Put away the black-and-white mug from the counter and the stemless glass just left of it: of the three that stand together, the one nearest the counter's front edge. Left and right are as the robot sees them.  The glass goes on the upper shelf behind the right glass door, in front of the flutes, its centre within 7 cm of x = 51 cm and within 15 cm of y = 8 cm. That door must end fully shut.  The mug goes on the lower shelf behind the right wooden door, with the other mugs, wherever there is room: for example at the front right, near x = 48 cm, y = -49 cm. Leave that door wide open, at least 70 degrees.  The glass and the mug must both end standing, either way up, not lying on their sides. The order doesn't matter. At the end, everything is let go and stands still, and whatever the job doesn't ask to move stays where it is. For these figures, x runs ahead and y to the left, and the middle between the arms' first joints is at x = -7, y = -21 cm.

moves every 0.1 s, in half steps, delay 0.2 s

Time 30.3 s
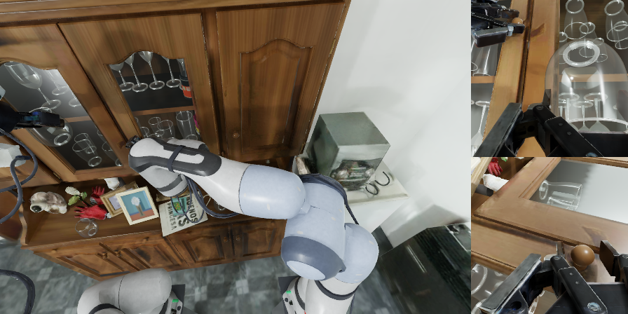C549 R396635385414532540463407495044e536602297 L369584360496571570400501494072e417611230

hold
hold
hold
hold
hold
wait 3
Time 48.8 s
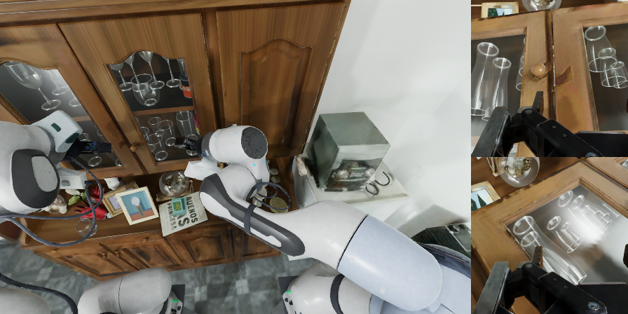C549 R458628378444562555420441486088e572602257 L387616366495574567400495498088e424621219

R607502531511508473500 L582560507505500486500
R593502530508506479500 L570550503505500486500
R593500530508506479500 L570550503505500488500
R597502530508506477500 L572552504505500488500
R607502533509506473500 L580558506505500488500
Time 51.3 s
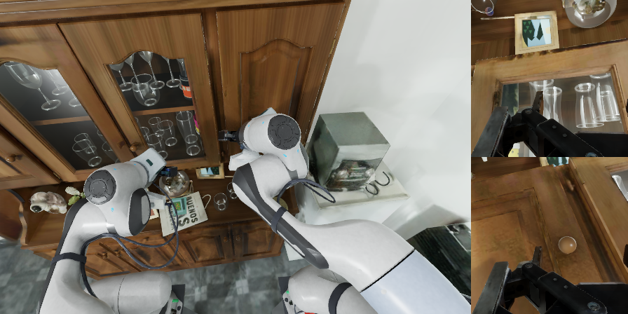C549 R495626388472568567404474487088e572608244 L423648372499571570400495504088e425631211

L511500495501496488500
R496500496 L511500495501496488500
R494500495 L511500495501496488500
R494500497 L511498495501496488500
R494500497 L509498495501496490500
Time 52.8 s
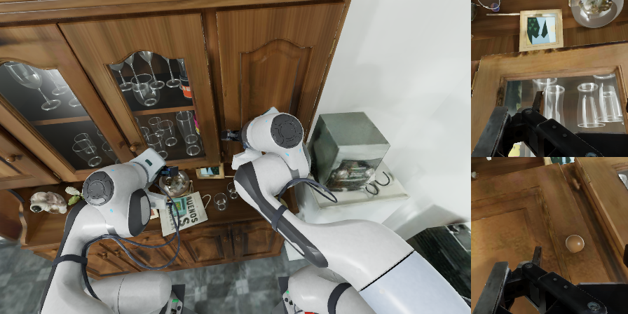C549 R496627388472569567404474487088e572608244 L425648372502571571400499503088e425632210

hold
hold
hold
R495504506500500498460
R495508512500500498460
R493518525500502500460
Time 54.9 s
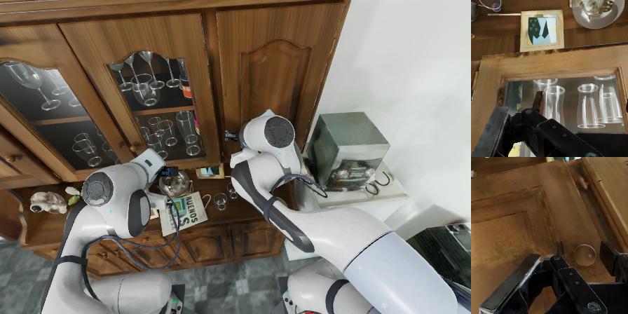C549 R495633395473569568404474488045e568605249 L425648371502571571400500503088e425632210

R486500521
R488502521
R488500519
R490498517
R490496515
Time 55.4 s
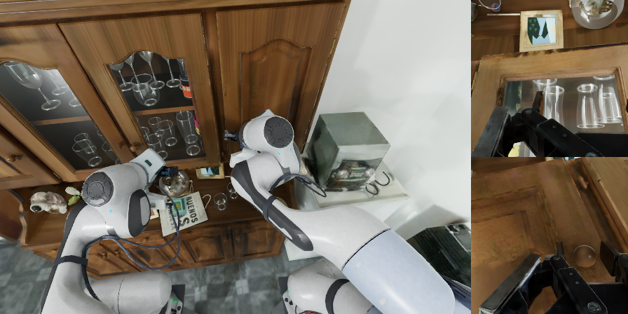C549 R494634396473568568404474488045e568605250 L425648371502571571400500503088e425632210

R490496515
R490496515
R490496515
R490496515
R490498515
R493498513
R495498510
R499498506
hold
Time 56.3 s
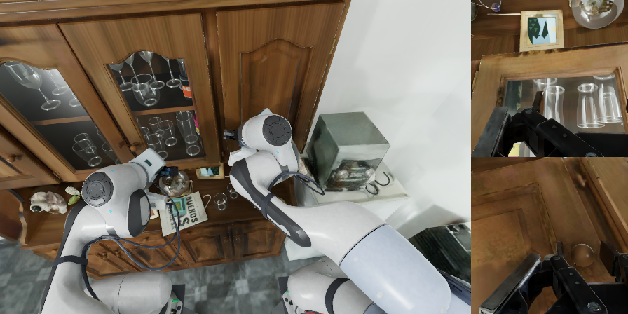C549 R493634398472568567404474487045e567604251 L425648371502571571400500503088e425632210

hold
hold
R502498500500500498460
R502498500500500498460
R502498500500502498460
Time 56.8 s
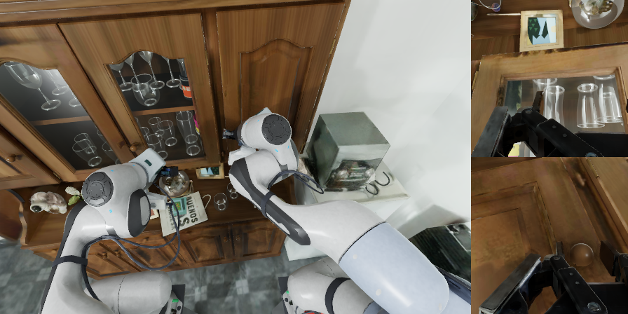C549 R493634398472568568404474487036e567604252 L425648371502571571400500503088e425632210

R502500500500502498472
R500500500500500500477
R500500500500500500477
R500500500500500500477
hold
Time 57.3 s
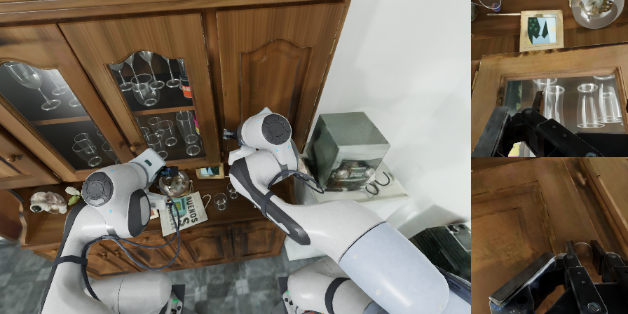C549 R493634398472568568404474487022e569604252 L425648371502571571400500503088e425632210

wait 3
R503500486500496500490
R507500473500490500490
R516500443500480500490
R525500414500468500490
R529502400500466502490
R540500386500464504490 L502502502
R547500376500462504490 L506504503
R551500379500462504490 L508506503
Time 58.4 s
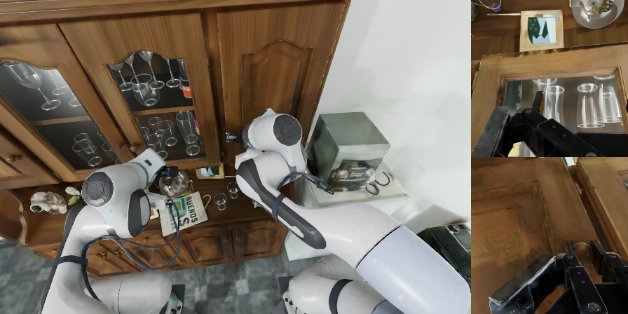C549 R495634391464569563407475474022e577607249 L425648371502571571400500503088e425632210

R559500380500462504490 L528518505
R563500382499462506490 L547528509
R564500390501464506490 L559536512
R567500397501464506490 L571546516
R569500403501466508490 L578554522
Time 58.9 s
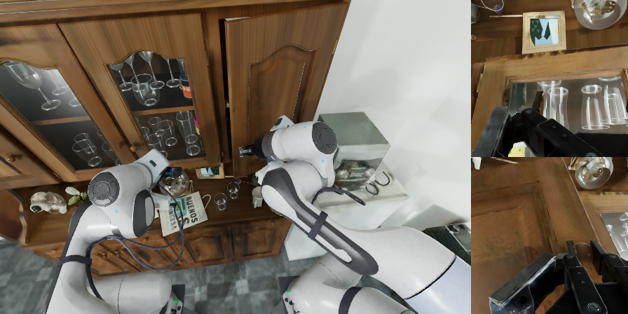C549 R504633373451570552415476453022e595618241 L431651371501571570400498503088e427632210

R570500407501466508490 L584560525
R558500424501474508490 L570550522503504494500
R562500428501474508490 L572552520503504494500
R564500430501472508490 L577554518503504494500e490466523
R570500429501470508490 L586560519501504494500
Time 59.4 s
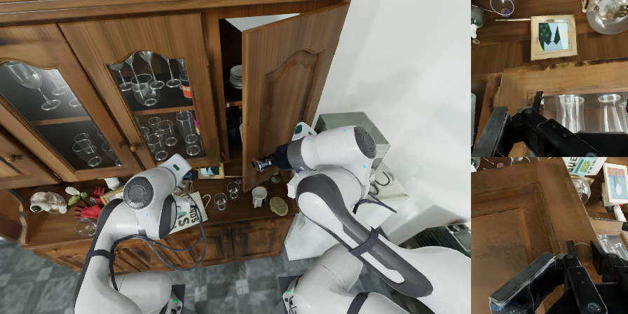C549 R512633361443571542425476439022e606629237 L442658374500571570400498502088e429631212

R561500440501474510490 L573552516500504496500
R564500442501474510490 L571554518500504496500
R566500443501474508490 L575554518503504494500
R573500441501470506490 L582560519503504494500
R562502450501476506490 L571550516501504494500
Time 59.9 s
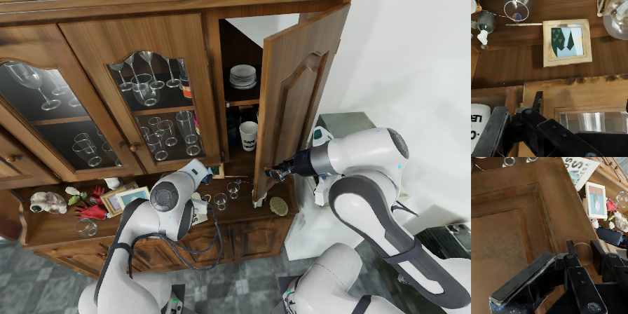C549 R524633351435570530438474426022e614640235 L456668376500571570400497503088e431626216

R565502453501474506490 L571552516501504494500
R569502455502472504490 L573552518501504494500
R578502452502470504490e530552503 L580556523503504494500
R565502461502474504490e520540500 L568546521501502494500
R566502463504474504490 L570548524
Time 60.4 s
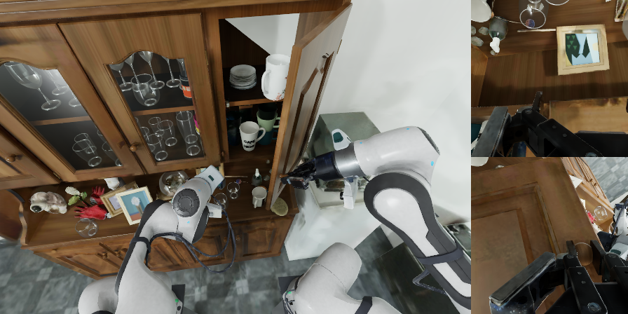C549 R536633344430569519451473417022e619647234 L468679378501571570400497504088e434622222

R570502465504474502490 L572550526501502494500
R578502464504470502490 L580556525503502494500
R565502471504474502490e517522508 L568546521501502494500
R567502473504474502490e519518512 L568548521501504494500
R571502475504472502490 L570548522501504492500
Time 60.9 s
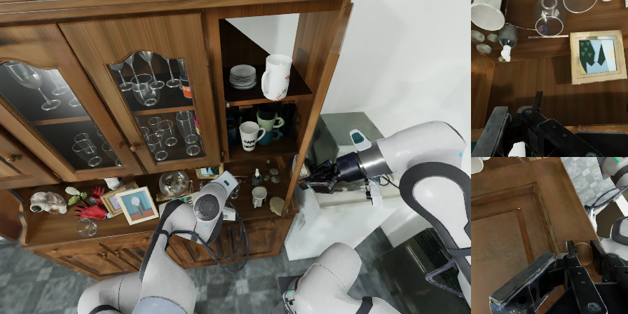C549 R547633340427568508464472411022e621649236 L477688380501571570400497504088e440619229

R577502474504468500490 L578556520501504492500e548486561
R563502478502472500490 L567546517501504492500e541490553
R562504482502472500490e523498531 L569548517503504494500
R564504485502470500490e522492535 L568548519503502494500
R570504485502466500490 L577554518503502492500
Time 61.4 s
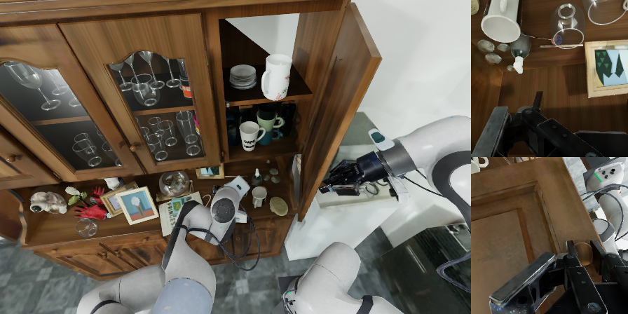C549 R561633337426567497479473406022e625650240 L488700383501572570400497505088e450618238

R558504486500472498490 L565542515503502492500
R545504489500476498490 L567542517503504492500
R533504489500478496490 L569544517503504492500
R529504489500480496490 L575552516503504492500
R521504488500484496490e504486517 L565540513503504492500
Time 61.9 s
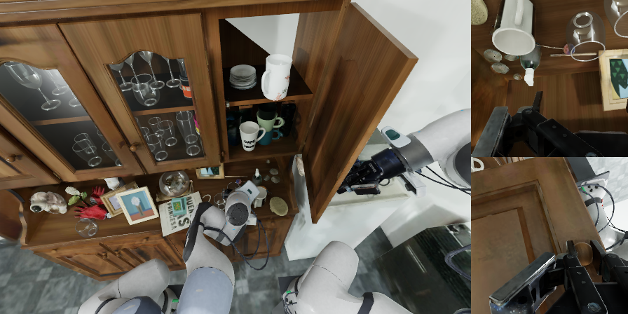C549 R571633336426566489490473404022e628650244 L497711385501572570400496505088e459621245

R513504489500486496490e499484510 L565542515503504492500
R505504488500490496490 L567542515505504492500
R499504488500490496490 L573548518505504492500
R497504488500492498490 L563536517507502493500
R497504488500492498490 L558534518509502495500
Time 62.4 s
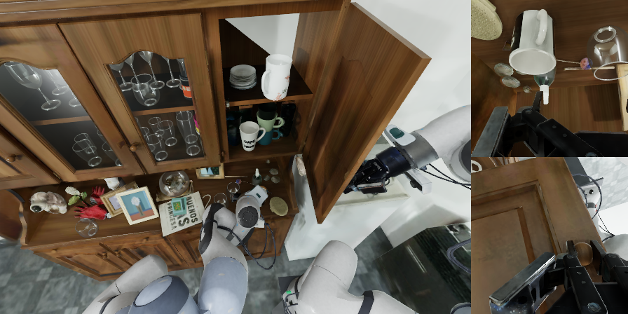C549 R574633336427567486493473404022e629649247 L507724386503573568400498507088e467624253

R497504488500492498490 L554528520511502495500
R497504488500492498490 L552526522512502497500
R497504488500492498490 L548524521514502497500
R497504488500492498490 L544516523514502497500
R495504487500492498490 L538506520514502497500
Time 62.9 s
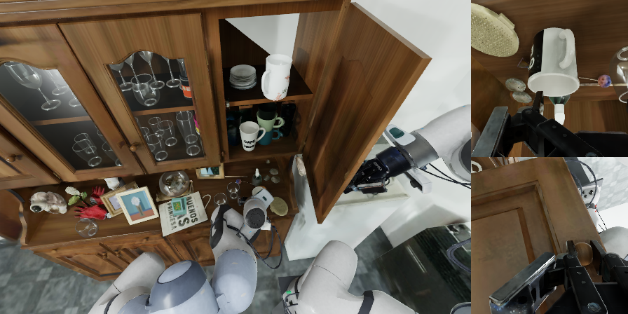C549 R574633336427567486494473404022e629649247 L514734387504575566400499507088e473628259

R495504487500492498490 L534500520514502497500
R495504487500494500490 L532496518514502497500
R493504487 L533496516515502496500
R493504487 L533496516513502495500
R493504487 L533496516513502495500
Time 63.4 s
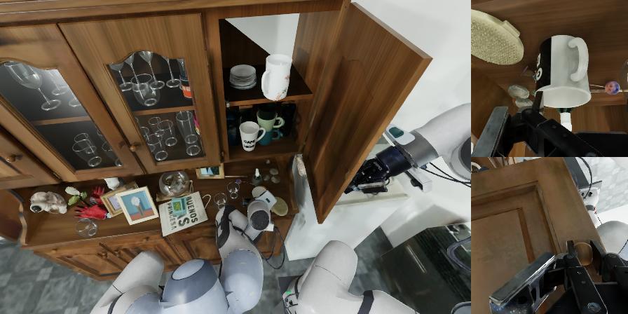C549 R575633336428568485494473404022e628648247 L518739388504575566400499507088e477633261

R493504487 L530494517512502497500
R493504487 L529488515514502497500
R493504487e493496493 L525484515514502497500
R493504487e493496493 L523482512513502495500e509518489
R493504487 L521482510513504495500e507514491
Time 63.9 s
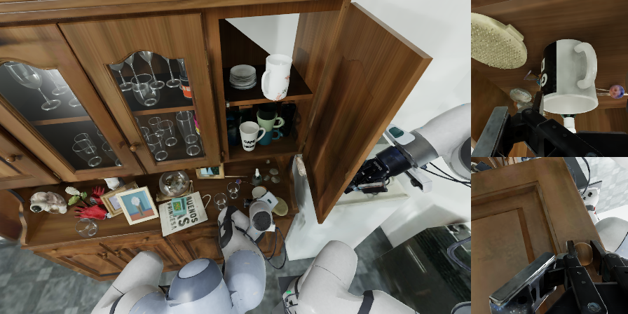C549 R575633336428568485495473404022e628648247 L519741389503574567400498507088e478635261

R493504487 L521480510513504495500
R493504487 L521478510512504497500
R493504487 L521478508510504497500
R493504487 L521478508510504497500
R493504487 L521478508510504497500
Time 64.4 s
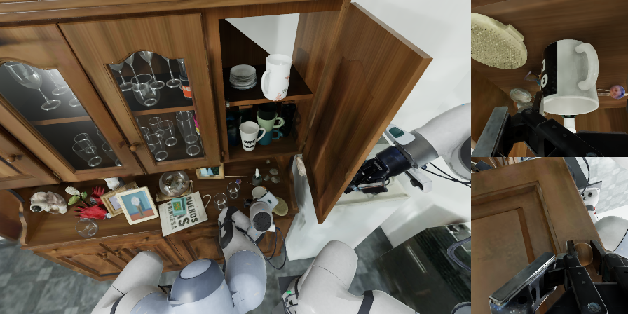C549 R575633336428568485495474404022e628648247 L519741389503574567400499506088e479636261

R493504487 L521478508510504497500
R493504487 L521478508510504497500
R493504487 L517480508510502497500
R493504487 L509484507508502499500
R493504487 L504490504506500501500
R493504487 L500492502
R493504487 L500492502
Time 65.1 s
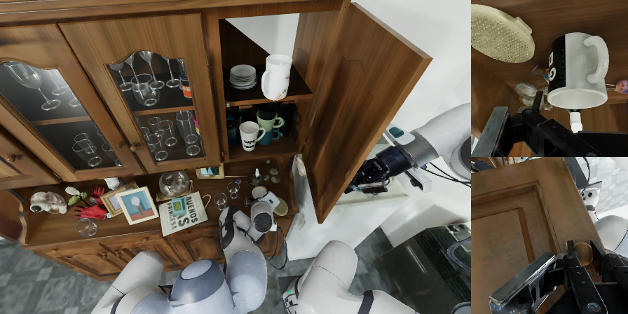C549 R575633336428568485495474404022e628648247 L522740390506572569400500508088e479636261

R493504487 L500492502
R493504487 L500492500
R493504487 L500492500
R493504487 L500492500
R493504487 L500492500
R493504487 L498492500
R493504487 L498492500
R493504487 L498496498
R493504487 L498498498
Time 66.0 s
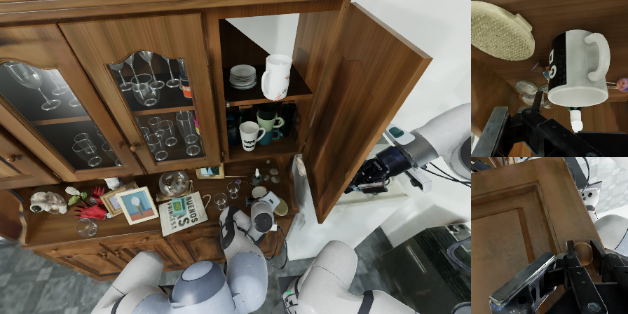C549 R575633336428568485495474404022e628648247 L522739391506571570400500508088e479637261

R493504487
R493504487
R493504487 L498498498
R495502491500498500540 L500502504
R498502496500498500540 L499508510
R498500498500500500540 L501524524
R500498504500504500540 L504536539
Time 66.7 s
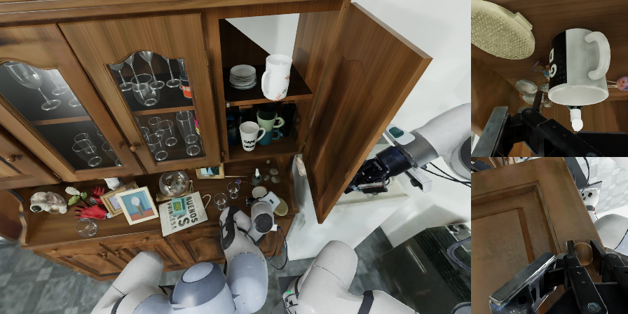C549 R575633335428568484496474404037e628647247 L522739391505571570400500508088e480638262

R507492507500504502540 L507550551
R515488508500504502532 L508556559
R531482509500504502520 L508550555
R541476510500506502508 L511538545
R545476513 L513526534
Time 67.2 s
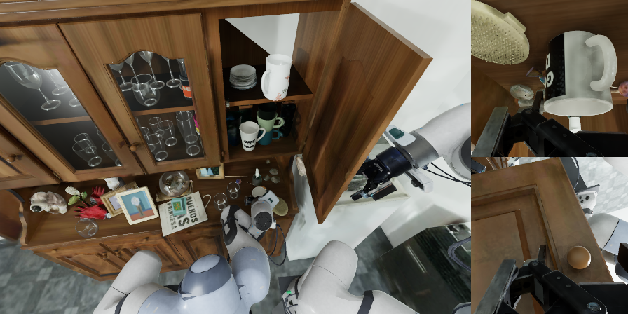C549 R576633335429568484497474403088e628647247 L521746397504571570400499506088e483642267

R541478514 L514518524
R531482515 L514510516
R524486517 L513506511
R522488518 L513502509
R522488518 L511502509
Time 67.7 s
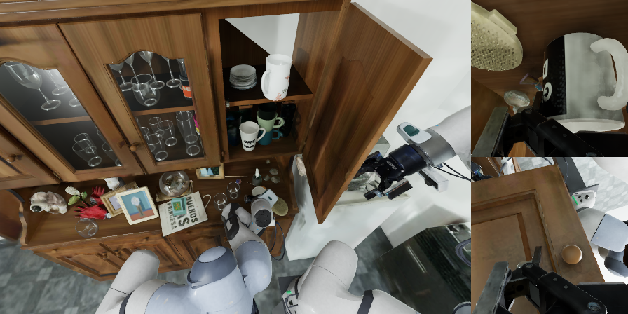C549 R583630335428567485496474404087e628646248 L522750401503571571400499506088e485646272

R522488516 L511502509
R522488516 L509502511
R518490516 L509502511
R514492516 L509500509
R510494515 L509500509
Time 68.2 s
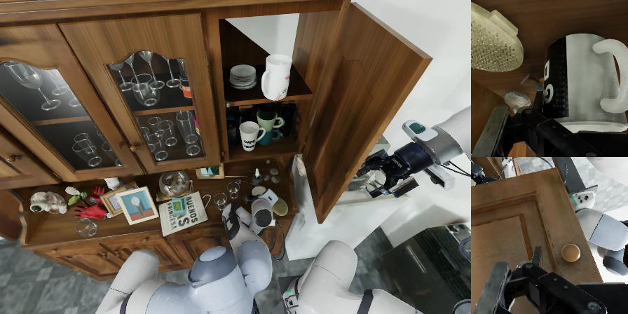C549 R586629335428568485496474404087e628645249 L522751402503571571400499506088e485646272

R508496515 L511500507
R506496515 L511500507
R504498515 L509498507
R504498515 L509498507
R503498512 L509498507
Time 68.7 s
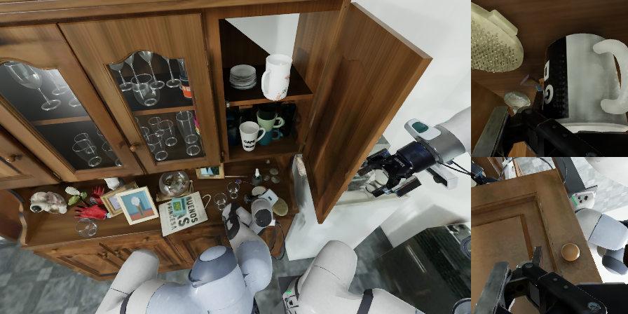C549 R587628335428568485496474404087e628644250 L522751402503571571400499506088e485646272

R503498512 L509498507
R503498510 L509498507
R503498510 L507500507
R503496510 L506500505
R503498510
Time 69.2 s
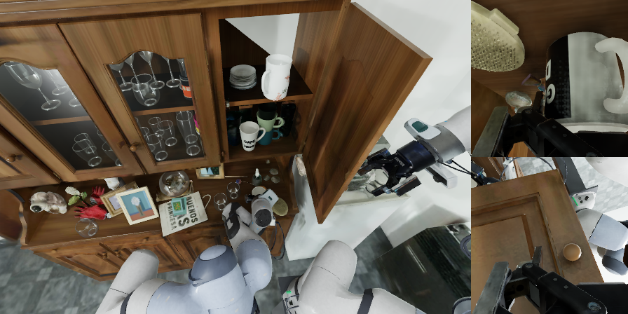C549 R587628336428568485496474404087e628644250 L523751403504570571400499507088e486646273

R501496508 L502496496
R501498508 L503496494
R499498508 L503496494
R499498506 L503496494
R499498506 L501496494
R499498506 L501496494
R499498506 L501496494
R499498506 L501496494
R499498506 L501496494
R499498506 L501496494
R499498506 L501496494
R500498504 L500496496
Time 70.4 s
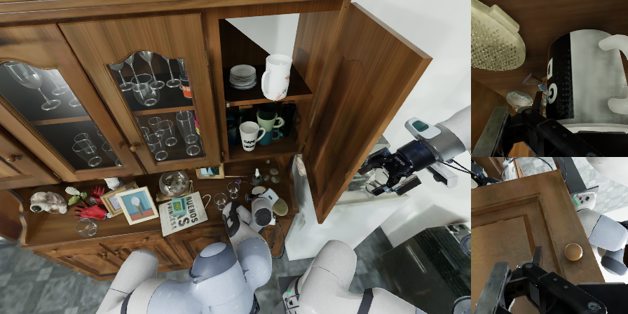C549 R587628336428568485495474403087e629644251 L523751403505570571400499508088e486646274

L498498496
L498498496
L496500496
L494502495
L494502497
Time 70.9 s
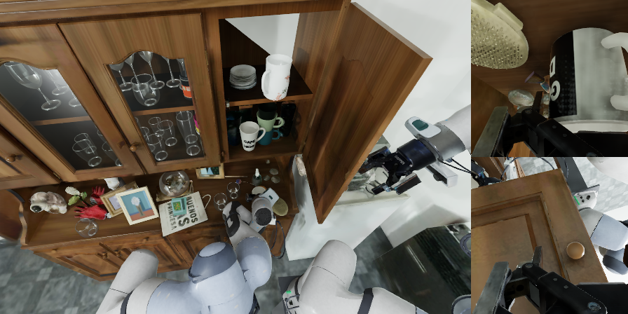C549 R587628337428568486495474404087e629644251 L524751403505571571400500508088e485646274

L494502497500500500460
L494502497500500500460
L494502497500500500460
L494502497500500500460
L494502497500500500460
L494502497500500500460
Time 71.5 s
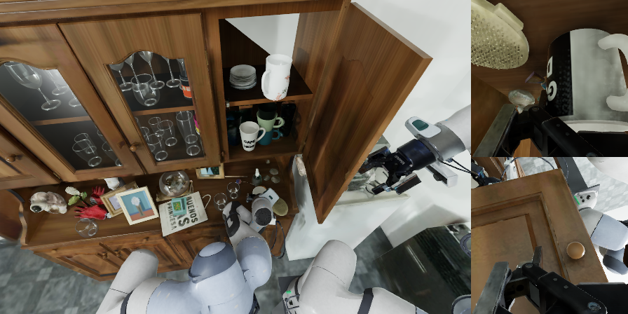C549 R587628337428568486495474404087e629644251 L524751403505571571400500508079e485646274

L494502497
L494502497
L494502497
L494502497
L494502497
L494502497
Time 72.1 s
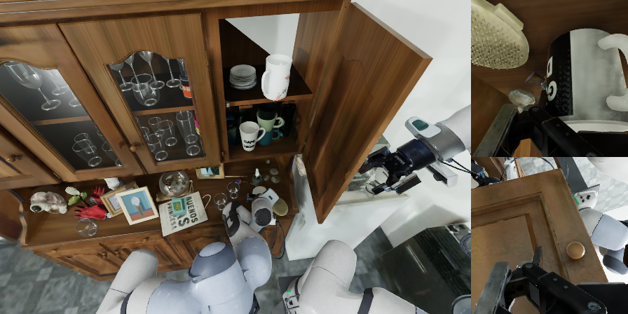C549 R587628337428568486495474404087e629644251 L524751403506570571400500508079e485646274

L494502497
L494502497
L494502497
L496502498
hold
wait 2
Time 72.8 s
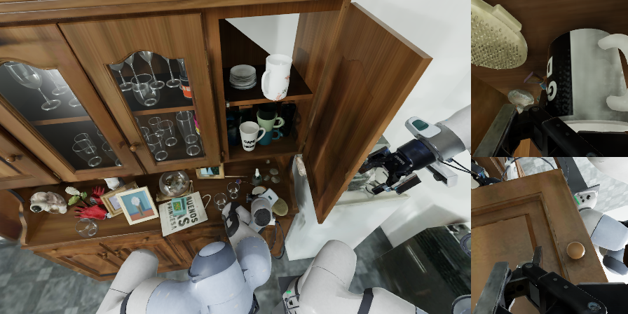C549 R587628337428568486495474404087e629644251 L523751403506570571400500508079e485645274

L498492496
L499482494
L499456488
L500430482
L507392473500504502490
L512362463500506500490
L519340456500510500490
L521330452500512500490
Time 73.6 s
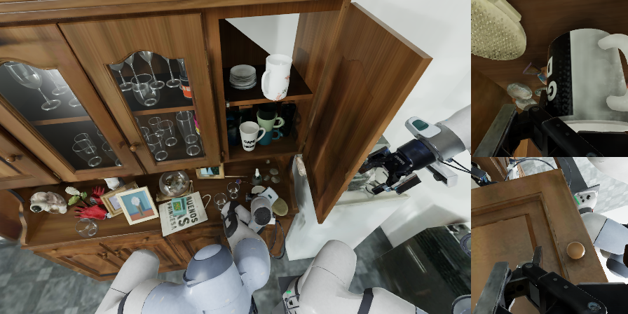C549 R587628337428568486495474404087e629644251 L523739400506570571400500508079e480638268

L527326457500514502490
L532326463500514502490
L541324474500514502490
L548322483502514500490
L557320494502512500490
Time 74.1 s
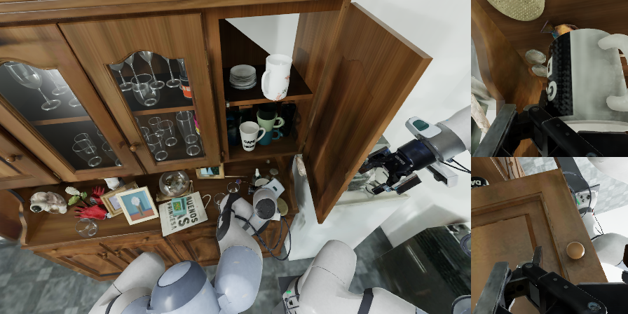C549 R587628337428568486495474404087e629645251 L526714393509571569401500513079e471627258

L552362500504510500490
L562358507504510500490
L569348513506512501490
L561372513506510501490
L569352515506512501490
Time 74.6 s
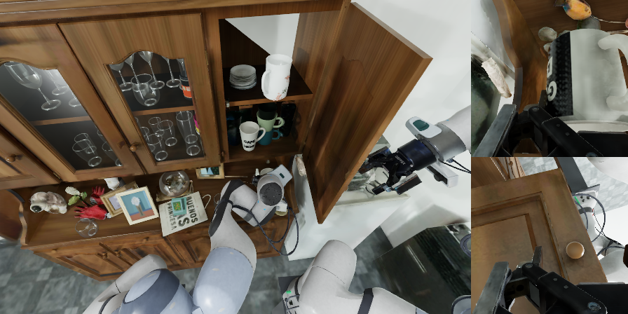C549 R587628337428568486495474404087e629645251 L532691394511572568401501516079e464620255

L574344526506510501490
L564368523506510501490
L570356538506510501490
L570368558506510501490
L575372574506508501490
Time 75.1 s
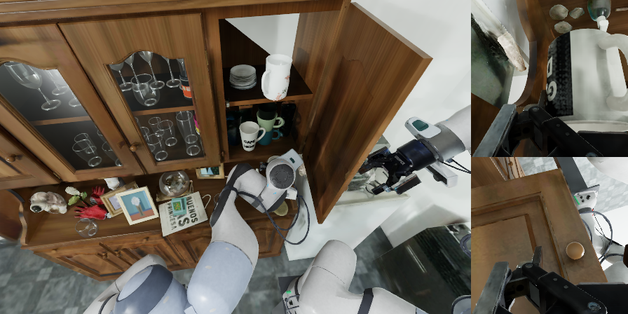C549 R587628337428568486495474404087e629645251 L539675397513572568402501518079e463619259

L567396565506508501490
L555420548506508503490
L547438527506508503490
L541448512508508503490
L535450510510508503490
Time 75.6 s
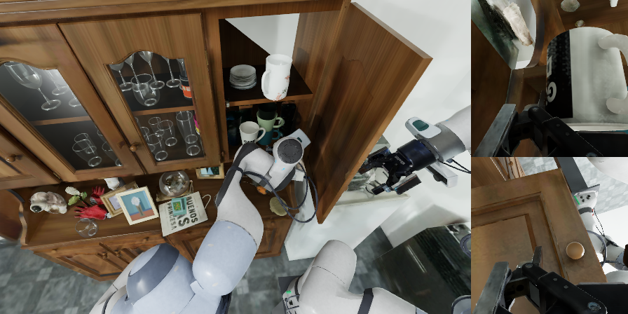C549 R587628337428568486495474404087e629645251 L545665407514573567402502518079e466619268

L529452507510508503490
L527452507510508503490
L527452507510508503490
L527452507510506503490
L527452507510506503490
L527452507510506503490
L527452507510506503490
L527452507510506503490
L525456507508506503490
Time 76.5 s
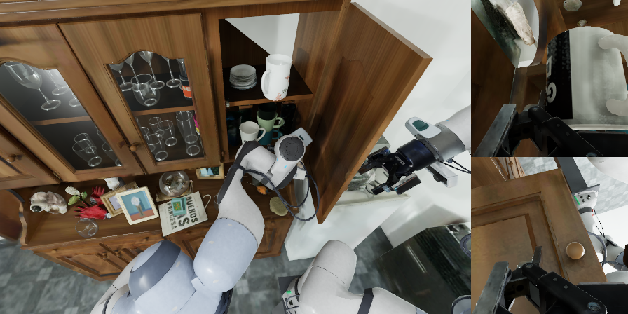C549 R587628337428568486495474404087e629645251 L545664407514573567402502519079e466619269

L520468504508504503490
L514484499
L510496497
L509500495
L508500497
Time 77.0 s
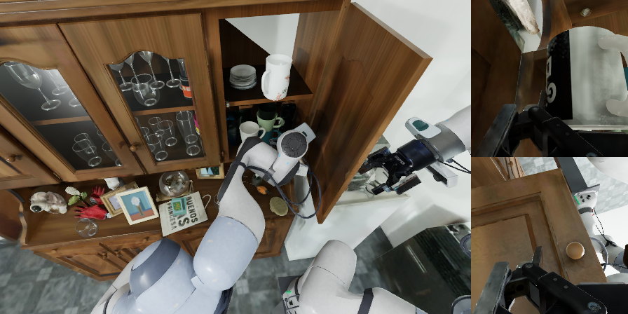C549 R587628337428568486495474404087e629645251 L548659409516571568402501522079e466619270

L508498497
L508498497
L508498497
L508498497
L508498497
L506498497
L504500498
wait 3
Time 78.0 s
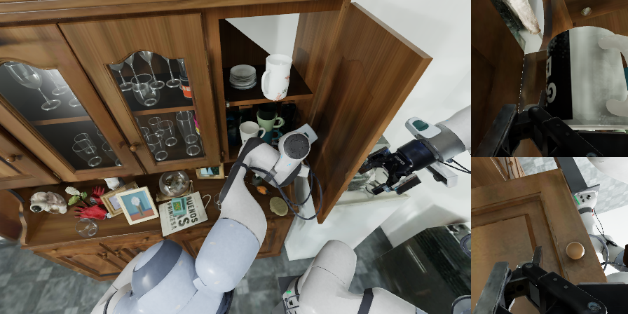C549 R587628337428568486495474404087e629645251 L549659408515571569403499522079e467620270

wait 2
L499498508
L501498514
L505502531
L511504545
L516508558
L518508562
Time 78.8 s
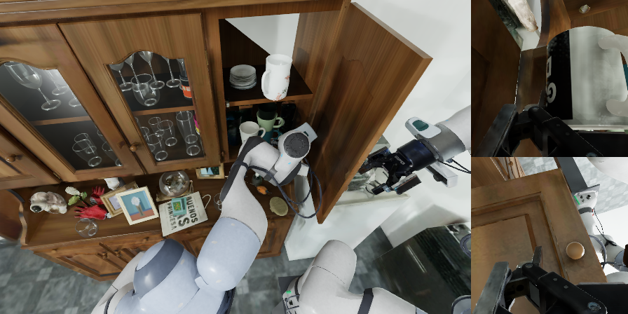C549 R587628337428568486495474404087e629645251 L548658411514570570402499521079e468621272

L517506546
L518506538
L521504528496504496490
L524504523497504494490
L522500516497504494490
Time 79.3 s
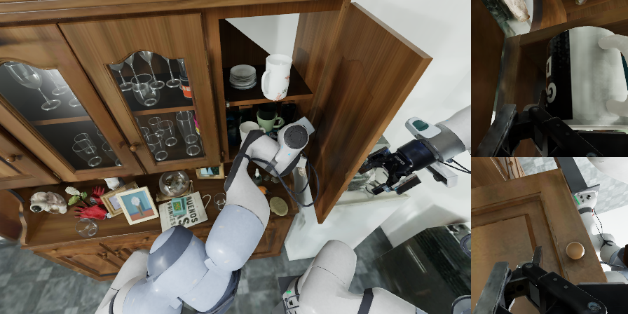C549 R587628337428568486495474404087e629645251 L548660421512570570402497520079e471624280

L519502512499504494490
L517504508498504496490
L517508506499504494490
L517506506499504494490
L518506504499504494490
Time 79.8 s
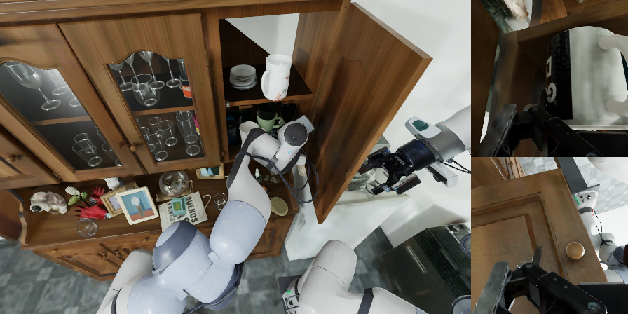C549 R587628337428568486495474404087e629645251 L549662424512570570402497520079e472625283

L516510504497504494490
L516510502497504494490
L514510499497504494490
L514510497497504494490
L514510497497504494490
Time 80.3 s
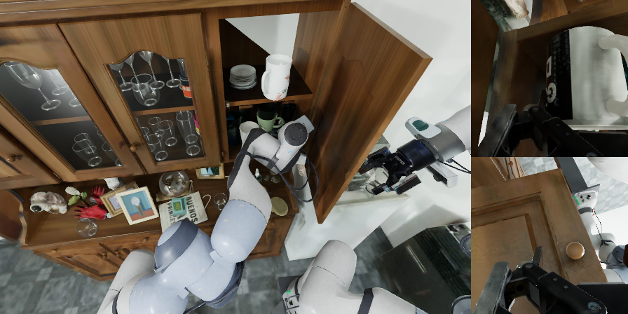C549 R587628337428568486495474404087e629645251 L550662425513570570402497520079e472626284

L514510497497504494490
L514510497497504494490
L514510497496504496490
L514510497498504496490
L512510497
L513510495
L513510495
L513510495
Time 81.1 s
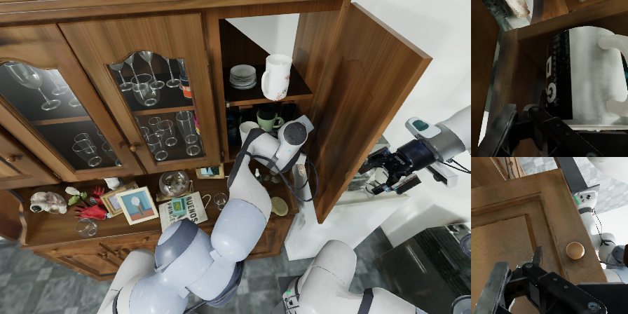C549 R587628337428568486495474404087e629645251 L550662425513570570402498521079e473626284

L513510495
L513510495
L510510497
L508510497
L504510496
L502510498
L498506500498500500514
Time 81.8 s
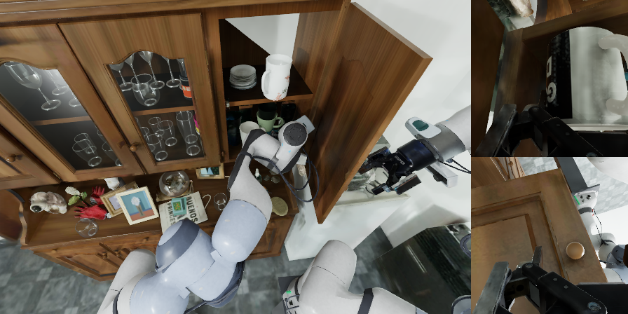C549 R587628337428568486495474404087e629645251 L551663425515570570402499522079e473626284

L494502499498498502510
L492500501500498502510
L490498501500498502505
L487488491
L484476482
